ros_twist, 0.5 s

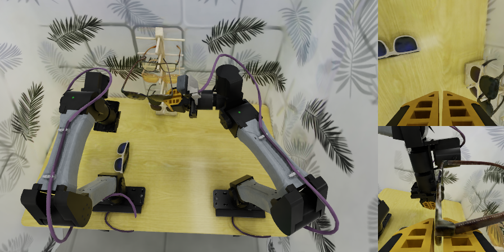R 195 30 370, 5 100 -8, 96 -2 27, 5. L 213 231 217, 38 2 -93, 92 -11 37, 0. Camera -195 -49 871, 52 2 -86, 4 -100 0

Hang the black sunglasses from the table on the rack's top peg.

right_twist: {linear: {x: 0.105, y: 0.000, z: 0.039}, angular: {x: 0.01, y: -0.02, z: 0.03}}
right_gripper: {position: 0.000}
left_twist: {linear: {x: 0.000, y: 0.001, z: 0.001}, angular: {x: 0.00, y: -0.02, z: 0.00}}
left_gripper: {position: 0.000}
